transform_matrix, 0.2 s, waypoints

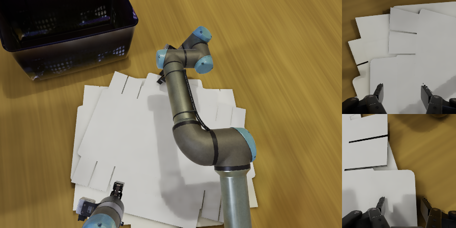R 864 -198 29, -11 47 -88, 92 -28 -26, 60. L 290 7 177, 42 -13 -90, 86 -26 44, 62. Camera 136 -5 1114, 43 -18 -88, -8 -98 16
right matrix: 0.373 0.922 -0.106 0.864 0.836 -0.284 0.469 -0.198 0.402 -0.263 -0.877 0.029; gripper: 0.060
left matrix: 0.294 0.858 0.421 0.290 0.956 -0.265 -0.127 0.007 0.003 0.439 -0.898 0.177; gripper: 0.062

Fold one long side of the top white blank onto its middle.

right matrix: 0.370 0.924 -0.099 0.863 0.836 -0.285 0.469 -0.198 0.405 -0.257 -0.877 0.025
left matrix: 0.296 0.857 0.421 0.290 0.955 -0.267 -0.128 0.007 0.003 0.440 -0.898 0.177
